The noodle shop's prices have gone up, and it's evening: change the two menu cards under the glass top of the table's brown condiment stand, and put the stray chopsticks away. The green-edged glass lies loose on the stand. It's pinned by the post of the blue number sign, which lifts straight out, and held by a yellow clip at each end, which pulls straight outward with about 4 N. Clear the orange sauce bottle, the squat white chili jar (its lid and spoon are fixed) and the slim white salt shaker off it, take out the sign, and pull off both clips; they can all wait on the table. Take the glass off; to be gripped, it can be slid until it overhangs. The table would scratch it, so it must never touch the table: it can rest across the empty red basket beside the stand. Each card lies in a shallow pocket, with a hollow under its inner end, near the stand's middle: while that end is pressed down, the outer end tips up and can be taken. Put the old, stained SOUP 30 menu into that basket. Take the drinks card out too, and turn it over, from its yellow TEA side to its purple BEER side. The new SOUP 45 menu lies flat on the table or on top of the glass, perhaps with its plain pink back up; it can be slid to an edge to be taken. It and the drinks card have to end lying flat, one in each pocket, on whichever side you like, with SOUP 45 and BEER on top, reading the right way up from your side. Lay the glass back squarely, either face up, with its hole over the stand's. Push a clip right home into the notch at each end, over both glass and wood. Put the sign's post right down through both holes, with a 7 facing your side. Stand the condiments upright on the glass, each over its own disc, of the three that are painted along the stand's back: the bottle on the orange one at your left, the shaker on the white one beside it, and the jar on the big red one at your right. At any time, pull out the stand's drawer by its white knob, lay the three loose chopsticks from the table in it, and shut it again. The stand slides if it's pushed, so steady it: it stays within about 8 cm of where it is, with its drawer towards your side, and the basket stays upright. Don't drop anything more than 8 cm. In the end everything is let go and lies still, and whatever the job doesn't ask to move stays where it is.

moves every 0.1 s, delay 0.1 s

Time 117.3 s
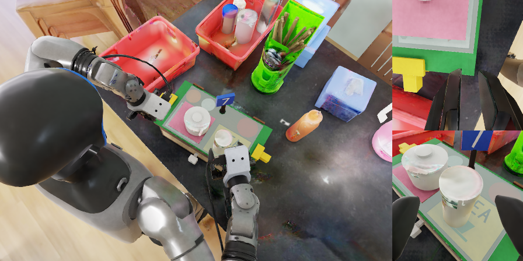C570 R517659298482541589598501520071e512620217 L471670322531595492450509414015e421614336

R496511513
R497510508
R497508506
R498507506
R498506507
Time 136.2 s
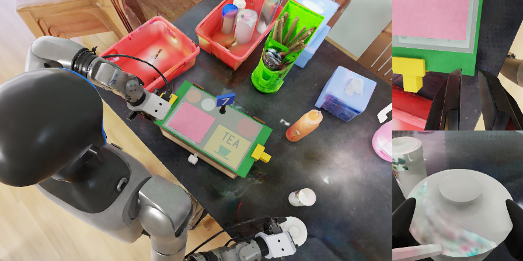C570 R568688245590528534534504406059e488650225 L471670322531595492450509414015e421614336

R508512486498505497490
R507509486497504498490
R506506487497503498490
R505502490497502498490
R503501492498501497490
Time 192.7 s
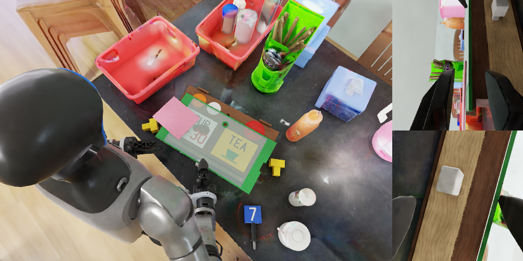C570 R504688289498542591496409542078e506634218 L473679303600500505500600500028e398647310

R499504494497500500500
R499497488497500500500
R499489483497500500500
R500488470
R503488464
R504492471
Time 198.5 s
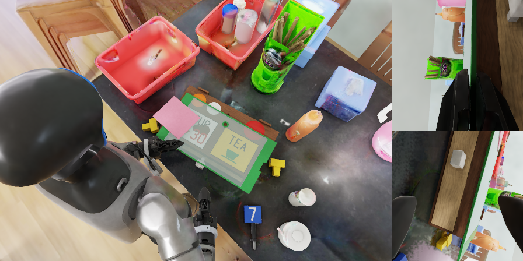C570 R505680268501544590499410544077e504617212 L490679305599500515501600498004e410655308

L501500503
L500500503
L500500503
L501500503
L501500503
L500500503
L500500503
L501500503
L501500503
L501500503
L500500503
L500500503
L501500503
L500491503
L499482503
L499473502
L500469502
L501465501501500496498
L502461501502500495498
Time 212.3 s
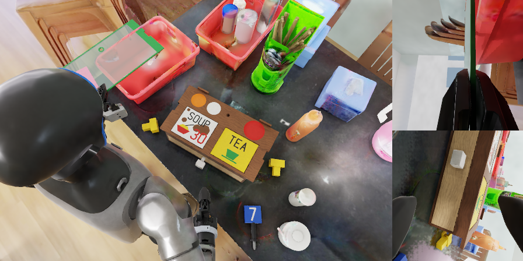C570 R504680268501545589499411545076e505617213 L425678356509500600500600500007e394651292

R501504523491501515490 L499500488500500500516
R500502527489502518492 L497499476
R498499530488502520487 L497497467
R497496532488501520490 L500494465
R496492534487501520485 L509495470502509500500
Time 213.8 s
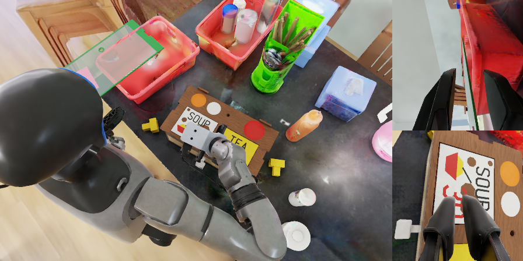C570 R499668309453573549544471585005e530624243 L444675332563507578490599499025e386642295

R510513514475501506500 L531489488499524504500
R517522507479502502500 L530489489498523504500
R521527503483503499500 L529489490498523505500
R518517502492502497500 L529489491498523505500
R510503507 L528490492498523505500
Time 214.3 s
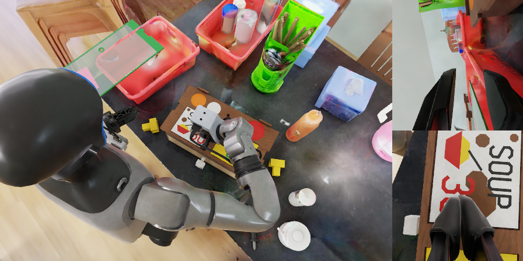C570 R502678311446581522546506589000e531631257 L457670329584513552483599503025e386637305

R506494509503500498500 L526491492497523505500e503488517
R504491510504500498500 L523493493496523506500
R504490510504500499500 L522493496497522506500
R503490511505500499500 L521493498498522506500
R503490511505500499500 L519496498497521506500
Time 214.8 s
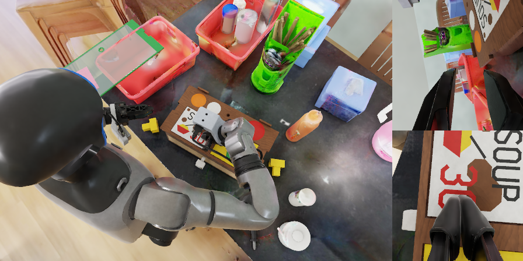C570 R503680310447582520546509588000e530631257 L469666327596521519477597508025e389632314

R504490511505500498500 L517498498496521507500
R503490511505500498500 L515501499496521507500
R503490511505500499500 L514501498496521507500
R503490511505500499500 L510505498496521507500
R504490511505500499500 L509505499496521507500
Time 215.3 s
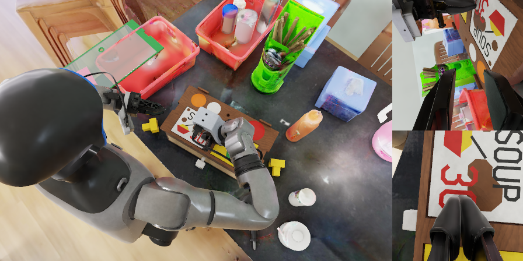C570 R503679310447582520546509588000e530631257 L477666325594530485472595514025e397630323

R504490511505500498500 L506507500496519507500
R503490511505500498500 L503506501497515505500
R503490511505500498500 L501506501497513504500
R503490510505500499500 L501505502499511503500
R503490510505500499500 L502505503499510503500
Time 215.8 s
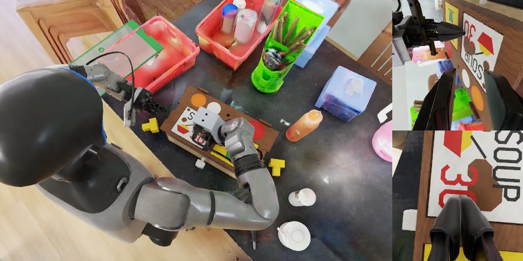C570 R503680310447582520546509588000e530631257 L479670323583537459467593518025e407631329

R503490511505500499500 L502504503499509503500
R504490511505500499500 L502501504500505501500
R504490511505500499500 L501498506
R504490511505500498500 L502495506
R504490511504500498500 L503494506
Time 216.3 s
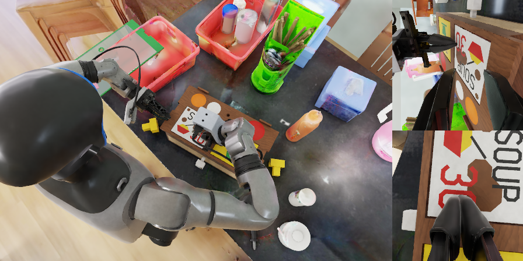C570 R503680310446582520546509589000e530631257 L479673322577540449465592520025e413632331

R503490511504500498500 L503493505
R503490510505500499500 L503493505
R503491510505500499500 L504493505
R503490510505500499500 L504494505
R504489511505500499500 L503494506
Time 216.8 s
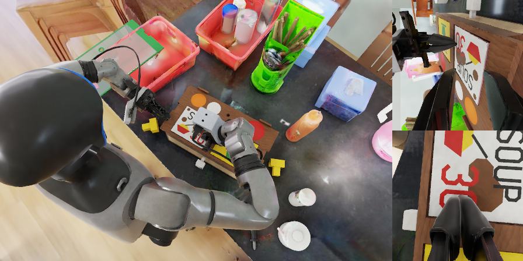C570 R503680310446582519546509589000e530632258 L479673322576540449465592520025e413632331

R504489511505500499500 L503494506
R504489511505500498500 L504494505
R504490511505501498500 L504494505
R504490511505501498500 L504494505
R504489511505500499500 L504494505
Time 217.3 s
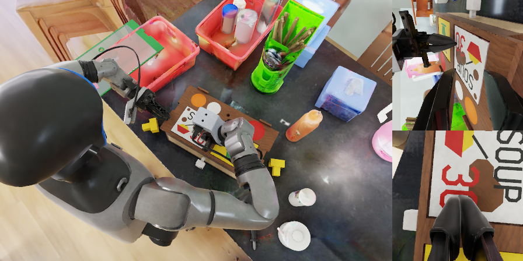C570 R503680310446582519545509589000e530632258 L479673322576540449465592520025e413632331

R504490511505500499500 L504494505
R507488519509501498500 L503494505
R509487526513501497500 L503494504
R509488524512501497500 L503495503
R507491518508500497500 L502495503
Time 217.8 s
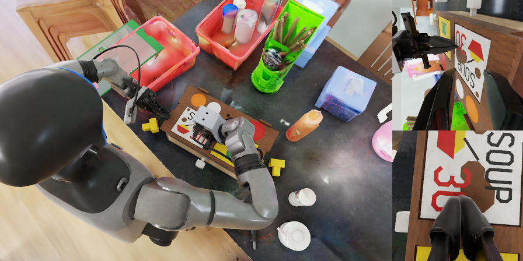C570 R504679312447582523546505589000e530632258 L479672323577540450466592520025e413632331

R505495514505500498500 L502495503
R504498512503500499500 L502495503
R504500510 L502495503
R504496510 L502495503
R504498510502501498500 L502495503
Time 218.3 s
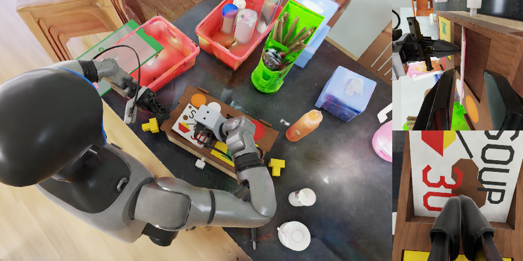C570 R504681314447581524545504589000e530633259 L479672323577540450466592520025e413632331

R504501510501501499500 L502496502
R504502510 L502497502
R504504510502502499500 L502496502
R504506510502502498500 L502497502
R504506510502503497500 L502497502
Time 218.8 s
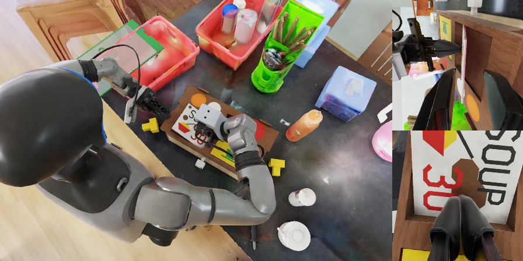C570 R504681314445581520543507590000e530633260 L479672323577540450466592520025e413631331

R504506510502503497500 L502497502
R504506510503504497500 L502497501
R504506510503504497500 L502497501
R504506510503504497500 L502497501
R504506510503504497500 L502496501
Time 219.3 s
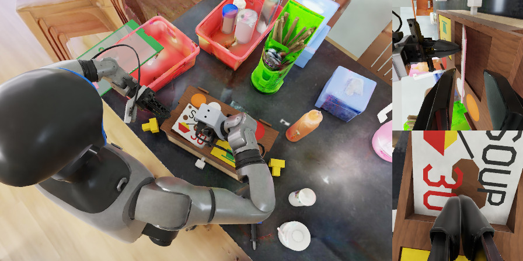C570 R504681314444581519542508591000e530634261 L479672323577540450466592520025e413632331

R504506510503504497500 L502497501
R504506510503504497500 L502497501
R504506510503504497500 L502497502
R504506510503504497500 L502497502
R504506510503505497500 L502497502
R504506510503505497500 L502497501
R504506510503504497500 L502497501
R504506510503504497500 L501497501
R504506510503505497500 L501497501
R504506510503505497500 L510500497499500500500
R504506510504505497500 L516502494
R504506510503504497500e498503502 L515503495
R502504511503503498500 L511504496
R501504508503502498500 L510504495
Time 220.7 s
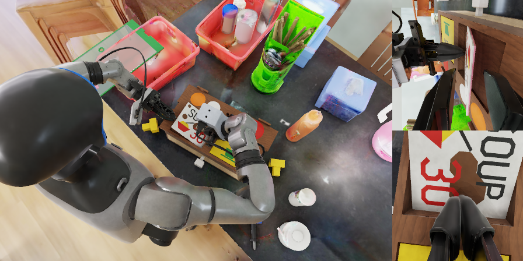C570 R505682315446581520543507590000e530634261 L484672321577539450466592520025e416633331

R501504508503503498500 L510504495
R501504508503503498500 L507504497
R501504508503503498500 L505504497
R502504508503503498500 L505504497
R502504508502503498500 L506504496
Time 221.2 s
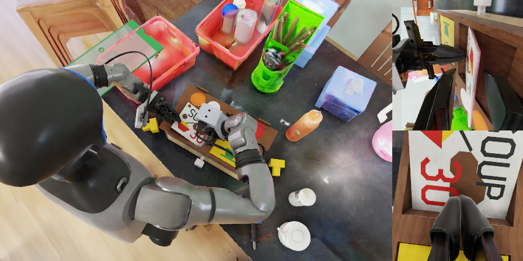C570 R505682315446581520543506590000e530634261 L487674320577539450466592520025e418634331

R502504508503503498500 L507504495
R501504507503503498500 L506504496
R501504508503503498500 L503503497499500501475
R501504508502503498500 L501502499499500501475
R502504507502503498500 L500501499499500501488
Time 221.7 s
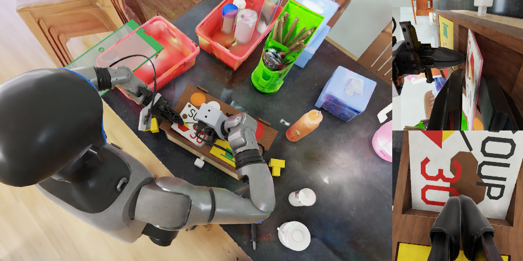C570 R505682315446582520543506590000e530634261 L489675318577540450465592521008e420636331

R501504507502503498500 L501498498
R501504507502503499500 L501498498
R502504507502503499500 L501498498
R502504507502503498500 L501498498
R501504507502503498500 L501498498
R501504507502504498500 L501498498
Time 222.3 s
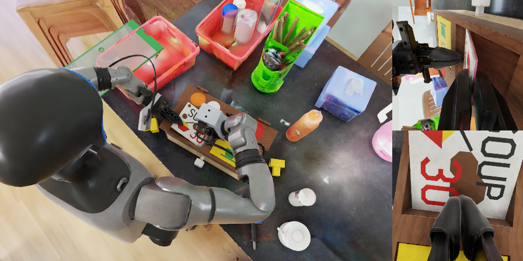C570 R505682315446582520542506590000e530634261 L489676319577541450465591520003e420636331

R502504507502504498500 L501499498
R502504507502504499500 L501499498
R502504507502503499500 L501499498
R501504507502503499500 L501499498
R501504507502503499500 L501499498
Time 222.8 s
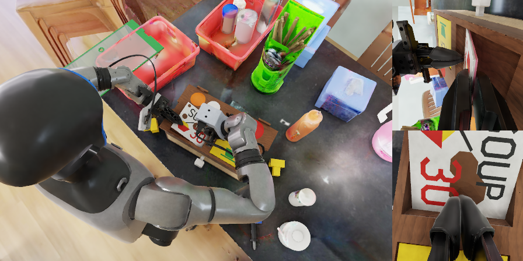C570 R505682315446582520543506590000e530634261 L489676319577541450465591520003e420636331

R501504507502504498500 L501499498
R501504507502504498500 L501499498
R501504507502503499500 L501499498
R502504507502503499500 L501499499
R502504507502503499500
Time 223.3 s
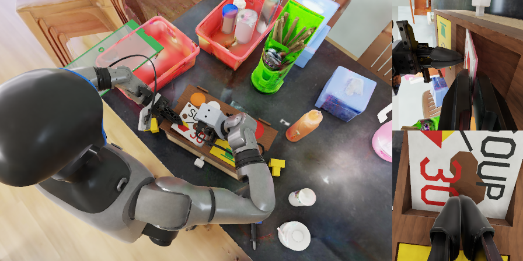C570 R505682315446582520543506590000e530633261 L489676319577541450465591520003e420636331

R501504507502503499500
R501504507502504498500
R505491506502504498500
R508478505502504498500
R509468503502503500500 L497487501
R509457504503500501500 L494476503
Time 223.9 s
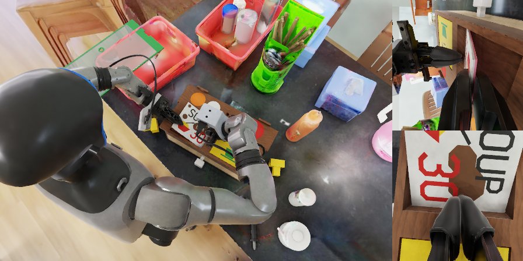C570 R507681313448583520546507589000e530632260 L489675318577540450465592519003e420635331

R506464509505500501500 L491470508503500501498
R503476510505500500500 L488471512505500503498
R501486510505500500500 L483476521511500507498
R502487510505500500500 L478480527515500510498
R503487510505500499500 L483489521512500508498
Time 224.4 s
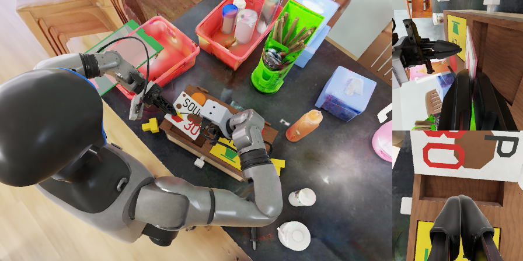C570 R508674312447583519546509589000e531628259 L484663323574547452462588527003e415627333

R503487511505500499500 L481491522512500508498
R503487511506501499500 L478490527515500510498
R503488511506501499500 L480490528514499509498
R502488510505501500500 L478492528514499510498
R502488510505500500500 L475492531516499512498
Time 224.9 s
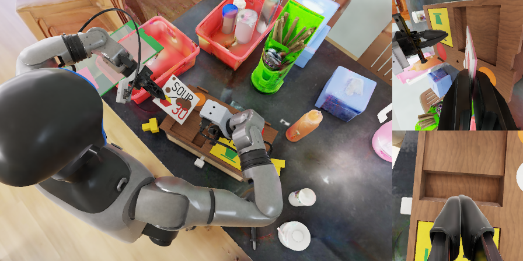C570 R508674313447583519546508589000e532628259 L477657331566564460454576545003e412618334

R503488510505500500500 L479494528514498510498
R503488510505500499500 L477496529514498510498
R503488510505501499500 L473496533517498512498
R502488510505501499500 L477495530515498510498
R503488510505501499500 L475496531516498511498
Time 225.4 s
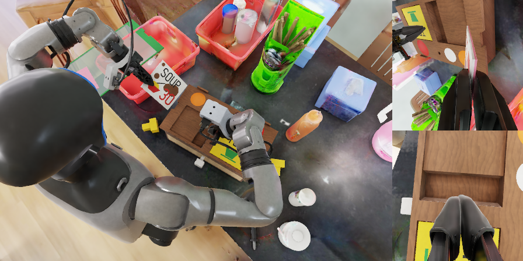C570 R508674312447583519545508589000e532628259 L469653341555578472446559560003e411611334

R503488510505500499500 L472496535517498512498
R503488510505500500500 L477495531515498509498
R503488510505500499500 L478496529514498508498
R503488510505501499500 L479496527513498508498
R503488510505501499500 L479495529514497508498
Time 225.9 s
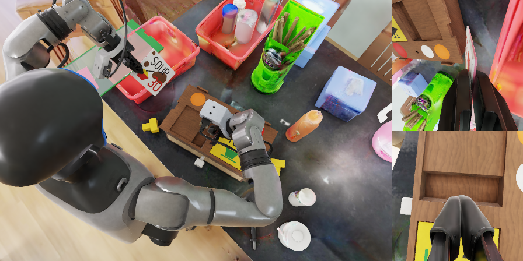C570 R508674313447583519545508589000e532628259 L461651350545588486442541571003e411608334

R503488510505501499500 L482496525512497507498
R503488510505500499500 L485497522511497506498
R503488510505500500500 L486497520509497505498e497489497
R503488510505500500500 L487497518508497504498e497489497
R503488510505501499500 L486500517508497504498
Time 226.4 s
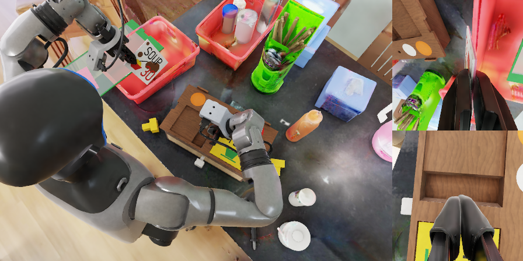C570 R508674313447583519545508589000e532628259 L457649356538592497441527576003e411605334

R503488510505501499500 L486503515506497504498
R503488510505501499500 L488500516507497504498
R503488510505500500500 L488499517507497504498
R503488510505500500500 L490498514506497503498
R503488510505500499500 L492499512505497502498e498494498
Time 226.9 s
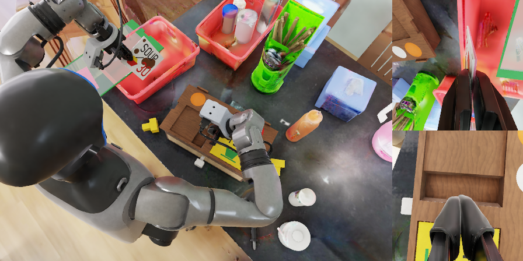C570 R508674313447583519545508589000e532628259 L454650359535594501440521577003e411603333

R503488510505501499500 L494499509504497501498
R503488510505501499500 L494500509503497501498
R503488510505501499500 L495501506502497501498
R503488510505500499500 L495499508503497501498
R503488510505500500500 L495498508503497500498
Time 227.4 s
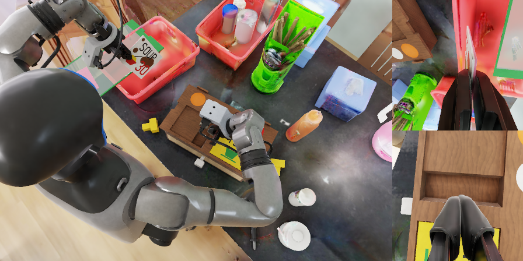C570 R508674312447583519545508589000e532628259 L453650360533594503440519577003e411602333

R503488510505500500500 L496498508503497500498
R503488510505501499500 L496499508503497500498
R503488510505501499500 L495499509503497500498
R503488510505501499500 L496498508503497500498
R503488510505501500500 L495499508503497501498
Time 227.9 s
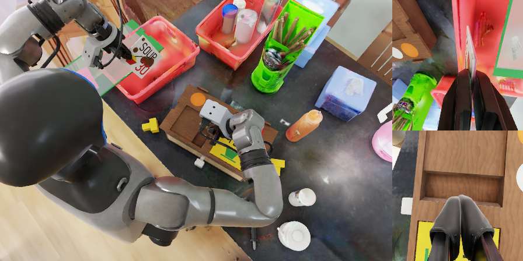C570 R508674312447583519545508589000e532628259 L453650360534594503440519577003e411602333

R503488510505500500500 L494499509503497501498
R503489510505500499500 L495499508503497501498
R503489510505500499500 L495499508503497501498
R503489510505501499500 L495499509503497501498
R503488510505501499500 L496499508503497500498
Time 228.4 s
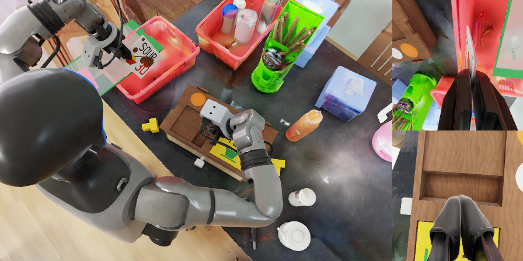C570 R508674313447583520546508589000e532628259 L453650360533594503440519577003e411602333

R502488510505500499500 L495499508503497500498
R502488510505500499500 L495499509503497501498
R503489510505500499500 L495499508503497501498
R503489510505500499500 L495499508503497501498
R503489510505500499500 L494498509503497500498
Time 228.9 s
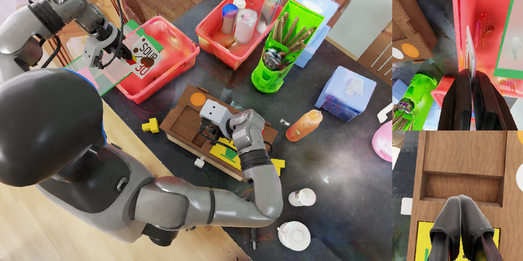C570 R508674312447583519545508589000e532628259 L453650360533594503440519578003e411602333

R503489510505501499500 L495498508503497500498
R503489510505501499500 L495498509503497500498
R503490509504501499500 L494499509504496501498
R502491508503500499500 L494499509504496501498
R502491507503500500500 L495499509503497500498
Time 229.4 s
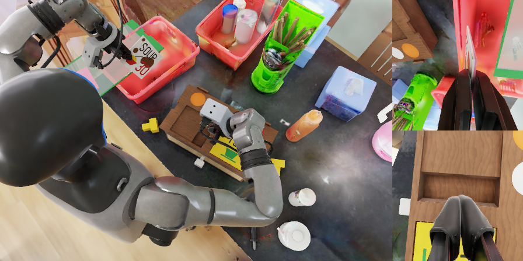C570 R508673313448583521546507589000e532628259 L453650360533594503440519577003e411602333

R502492506 L496499508503497500498
R502493506 L495499509503497501498
R501493506503500500500 L494499510504497501498
R501493506503500500500 L495499509503497501498
R501493506503500500500 L495499509503497500498
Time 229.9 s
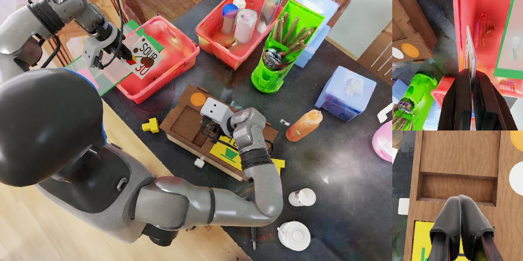C570 R508672314447583521546507589000e532628259 L453650359534594502440519577003e411602333

R501493506503500500500 L494499509503497501498
R501493506 L494499509503497501498
R501493506 L494499510504496501498
R501493506 L495499510504497501498
R501494505 L495499509504497500498
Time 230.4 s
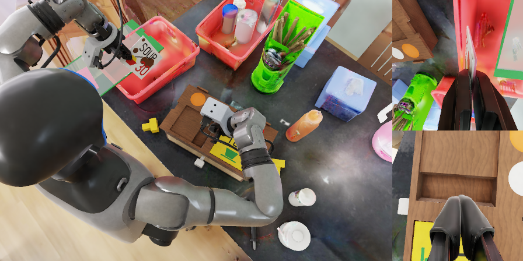C570 R509672314447582521546507589000e532628259 L453650360533594503440519577003e411602333

R500494505 L495498508503497500498
R500494505 L495498508503497500498
R500494505 L496499508503497500498
R500494505 L496499509503497500498
R500494505 L496499509503497500498
R500494505 L495499508503497500498
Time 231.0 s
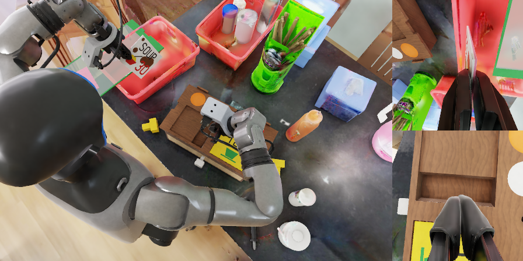C570 R509672314447582521546506589000e532628259 L453650360533594503440519577003e410602333

R500494505 L495499509503497501498
R500496503 L495499509503497501498
R500497502 L495499509503497501498
R500498501 L495499509503497501498
L495499509503497501498
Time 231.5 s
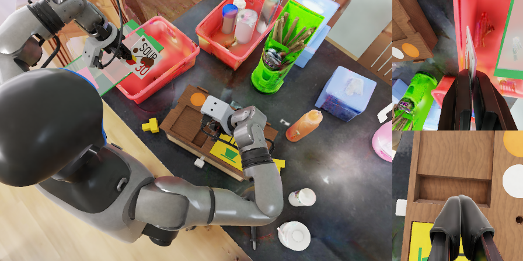C570 R509671315447582523546505589000e532628260 L453650360534594503439519577003e411602333

L496499507503497500498
L497499506503498500498
L497499506502498500498
L498499504
L497499504
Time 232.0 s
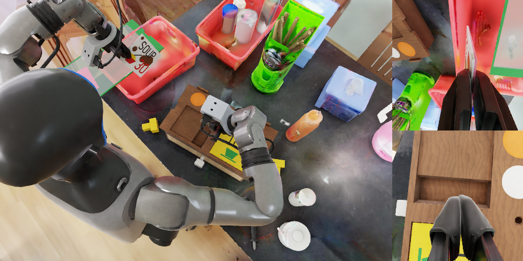C570 R509671315447582523546505589000e532628260 L453650361533594504439518577003e410602333

L497499505
L497499505
L497499505
L496513507
L494526508
L494536509503499500498
L495538509504499500498
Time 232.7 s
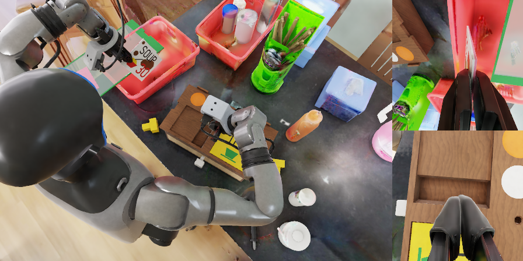C570 R509671315447582523546504589000e532628260 L452656360534594502439520576003e410605333

L496537509504498500498
L497532508504498501498
L497524508504499501498
L496520508503499501498
L496517507503499501498
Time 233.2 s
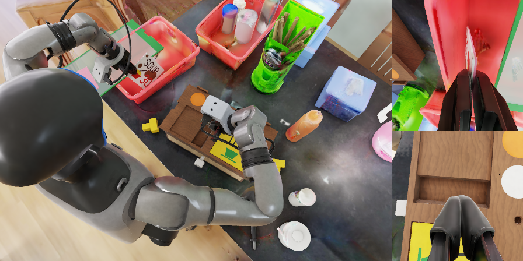C570 R509671315447582523546504589000e532628260 L452670361534594503439520576003e410611334

L495515507503498501498
L495512507503498501498
L495510507503498501498
L495509507503499502498
L494509506503499502498
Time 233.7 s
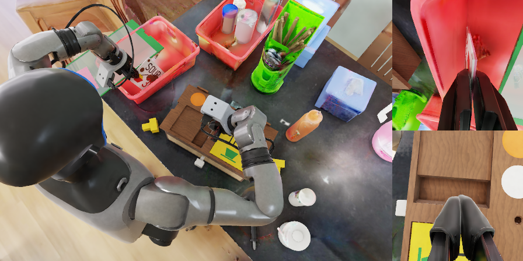C570 R509671315447582523546504589000e532628260 L452676361535594504439520576003e410615334

L494509506502499501498
L494508506
L494505506503499501498
L494503506503499502498
L494502506503499502498
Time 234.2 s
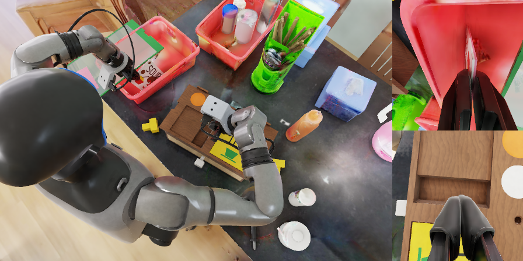C570 R509671315447582523546504589000e532628260 L453679361535594503439520577003e411616334

L493501506502498502498
L494501506502498502498
L494501506502498502498
L495500505502499502498
L494500505502499502498
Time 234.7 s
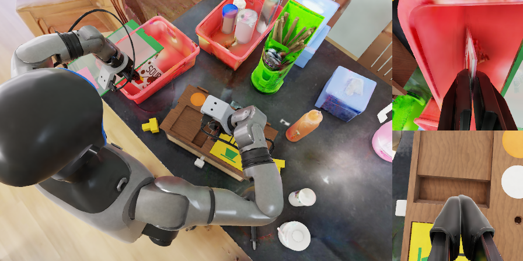C570 R509671315447582523546504589000e532628260 L452679361534594504439520576003e411616334

L495500505502499501498
L495500506503499501498
L496500506503499501498
L495500506503499501498
L494500506502498502498
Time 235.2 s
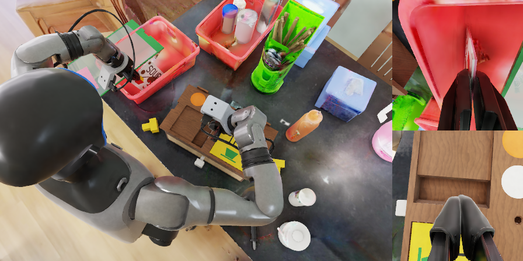C570 R509671315447582523546504589000e532628260 L452679361535594504439520576003e411616334

L494500505502498502498
L494500505502498502498
L495500506
L495500506
L495500505
